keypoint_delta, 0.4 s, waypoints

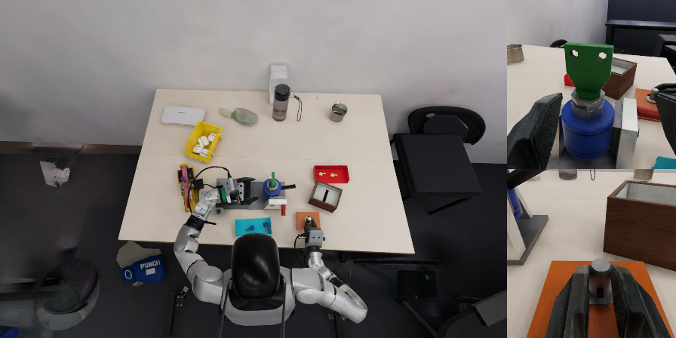R 209 1010 232, -1 16 99, 100 0 1, 16. L -8 896 327, 98 -1 20, 20 -2 -98, 70. Camera 1058, -1 91 41, 100 2 0

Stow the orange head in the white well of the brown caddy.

R498459498523503501493503500 L500500500501500496499500505
